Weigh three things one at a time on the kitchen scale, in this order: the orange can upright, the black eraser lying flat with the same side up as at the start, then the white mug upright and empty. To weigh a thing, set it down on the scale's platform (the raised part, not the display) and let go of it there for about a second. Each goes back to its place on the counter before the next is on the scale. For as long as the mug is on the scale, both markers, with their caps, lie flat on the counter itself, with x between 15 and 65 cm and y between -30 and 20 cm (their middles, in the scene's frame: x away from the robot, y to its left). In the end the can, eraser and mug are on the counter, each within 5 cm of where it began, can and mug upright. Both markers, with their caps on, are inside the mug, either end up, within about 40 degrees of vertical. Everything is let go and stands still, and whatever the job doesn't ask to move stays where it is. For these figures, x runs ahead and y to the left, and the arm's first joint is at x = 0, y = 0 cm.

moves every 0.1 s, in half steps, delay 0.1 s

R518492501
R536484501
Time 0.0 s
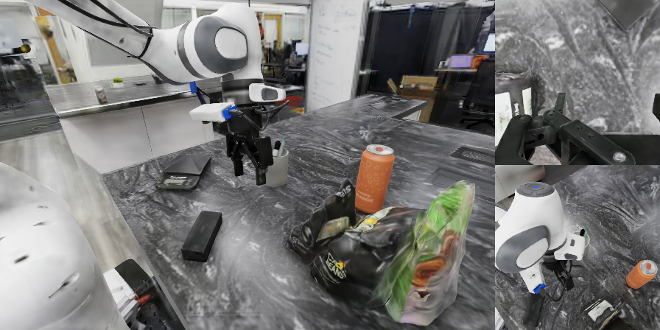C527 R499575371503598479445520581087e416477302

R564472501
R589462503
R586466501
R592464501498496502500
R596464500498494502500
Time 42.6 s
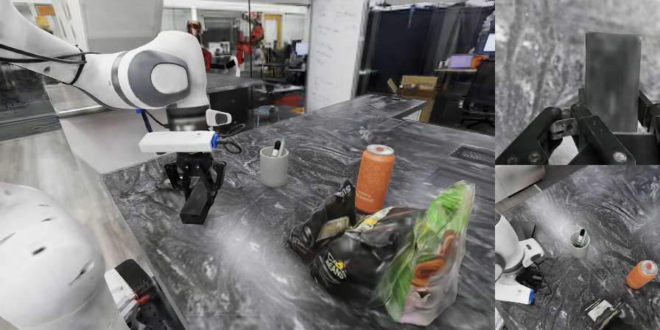C527 R469585370502599486402504517049e403484285

R459478596493502511490
R458480598493502513490
R459482592495502512490
R455484596495502512490
R454484598495502510490
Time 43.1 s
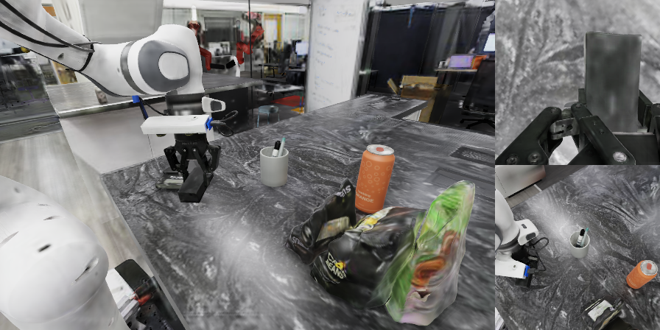C527 R465582384502599485401504517049e409480293

R455486592495502510490
R453488596495502510490
R454490600495502510490
R455490594495502510490
R454494598493502513490
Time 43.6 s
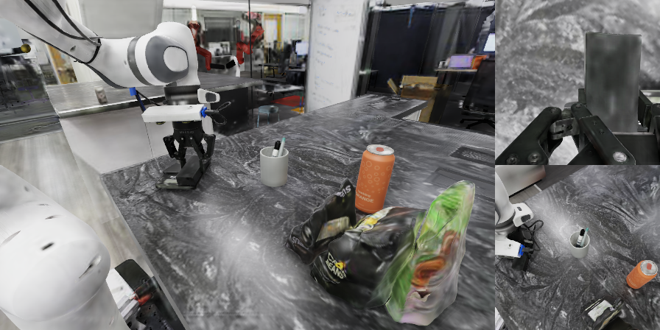C527 R460580401502599486402504517049e415477305

R452496602493502513490
R453496594493502513490
R451500596493502511490
R451502596493502511490
R455502588493502509490
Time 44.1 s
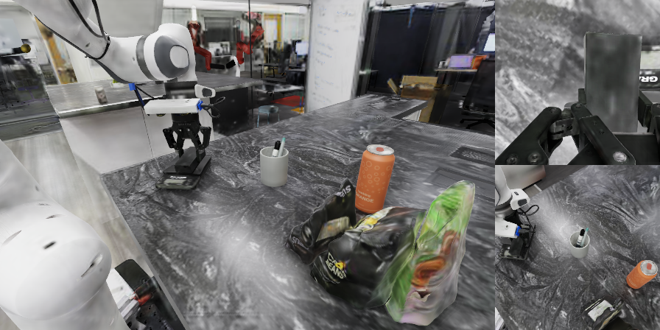C527 R454580417500599486402503518049e422476316

R458504584493500509490
R466506575493500507490
R471506565492500505490
R478504546492500505490
R481510536492500505490
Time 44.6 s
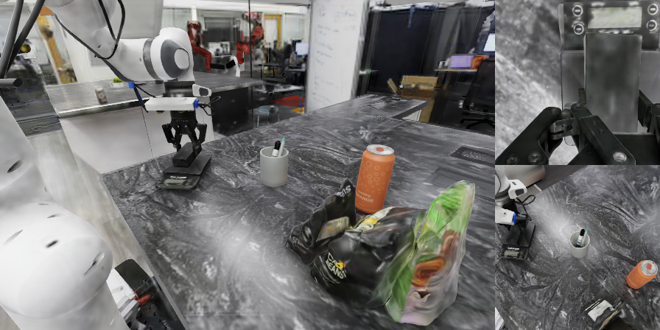C527 R449582428498599486402501518049e427477326

R482512528492500505490
R484510523492500505490
R485512517494498502490
R487514513494498502490
R489514511
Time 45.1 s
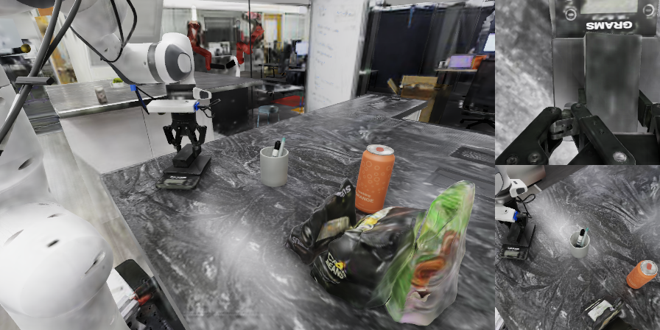C527 R448585431498599484402501518049e429478330

R489516511
R489518513
R489516513
R489512513
R491506513
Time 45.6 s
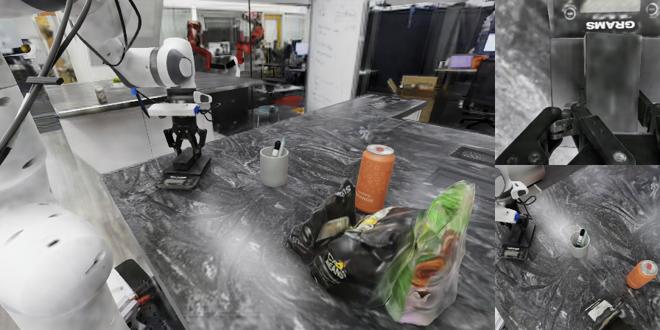C527 R448587431497599483402501518049e430479332

R491502511
R491502511
R491502511
R491502511
R491502511
R491502511
R493502509
R496502506
